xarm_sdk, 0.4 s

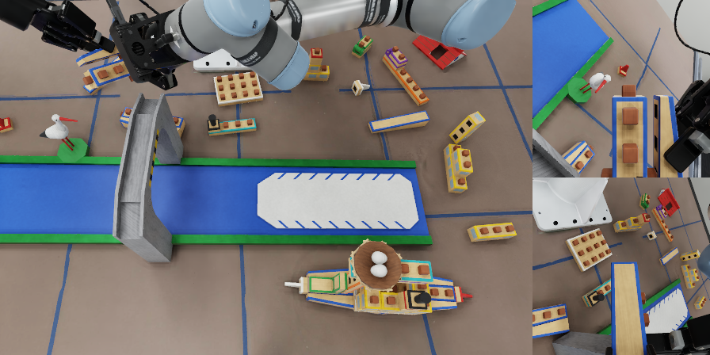R 334 -252 300, 2 72 -69, 33 65 69, 32. L 358 -198 283, -33 -65 -68, -68 -33 65, 14. Camera 845 -9 791, -42 7 -91, 8 100 5
right.set_servo_cartesian([334.0, -252.3, 299.6, 135.1, -13.1, 165.4])
right.set_gripper_position(306)
left.set_servo_cartesian([358.2, -198.0, 282.7, 136.1, -19.6, -46.2])
left.set_gripper_position(133)

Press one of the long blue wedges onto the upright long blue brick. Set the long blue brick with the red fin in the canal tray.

right.set_servo_cartesian([341.4, -248.9, 292.8, 135.1, -13.1, 165.5])
right.set_gripper_position(0)
left.set_servo_cartesian([358.3, -197.9, 282.6, 136.1, -19.6, -46.2])
left.set_gripper_position(0)
